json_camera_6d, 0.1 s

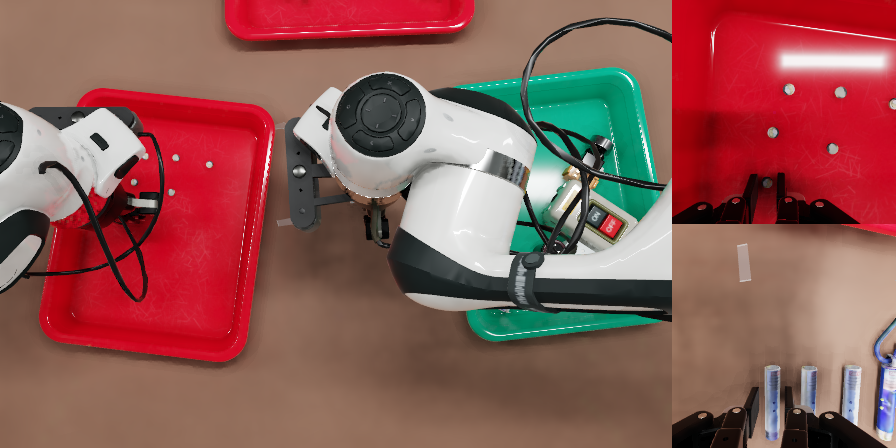R 46 -37 861, 2 14 99, -8 -99 14, 25. L -273 -11 864, 2 14 99, 100 -1 -2, 20. Camera 865, -2 -14 -99
{"right": {"position": [0.046, -0.037, 0.861], "rotation": [-0.997, 0.079, 0.011, -0.076, -0.987, 0.139], "gripper": 0.025}, "left": {"position": [-0.273, -0.011, 0.864], "rotation": [-0.008, -0.990, 0.143, 1.000, -0.011, -0.021], "gripper": 0.020}}

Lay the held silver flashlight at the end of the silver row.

{"right": {"position": [0.048, -0.036, 0.861], "rotation": [-0.997, 0.079, 0.015, -0.076, -0.987, 0.143], "gripper": 0.024}, "left": {"position": [-0.273, -0.011, 0.864], "rotation": [-0.007, -0.990, 0.142, 1.000, -0.011, -0.023], "gripper": 0.019}}
